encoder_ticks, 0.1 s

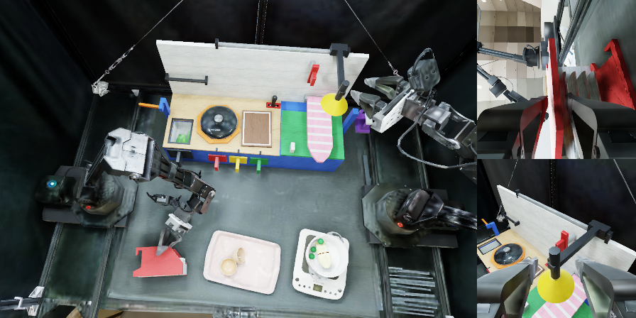R joints -35 -49 32 -18 36 20, 199 -237 416, 68 66 -31, 69 -72 -1, 40. L joints 3 33 32 -53 97 -111, -164 247 80, -81 57 -14, 12 -7 -99, 18. Camera -230 26 990, 38 1 -93, 6 -100 1
1653,1489,2415,1844,2456,2279,40,2081,2423,2416,1449,3147,789,18

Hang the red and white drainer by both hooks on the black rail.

1657,1499,2426,1834,2457,2284,40,2079,2418,2419,1446,3145,792,0
